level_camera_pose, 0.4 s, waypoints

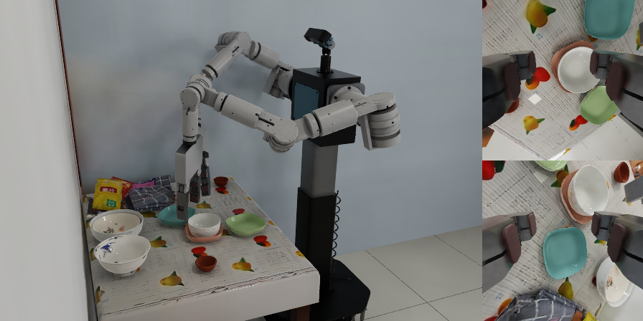R -172 761 1701, 8 84 -54, -42 -46 -78, 101. L -194 737 1502, -7 98 19, 32 -15 93, 101. Camera 881, 0 34 94, 100 0 0
R457690675508584446458454422101 L451684625493598519532485593101

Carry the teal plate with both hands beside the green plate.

R438699695497590457470458414101 L451684625492598519532484593101
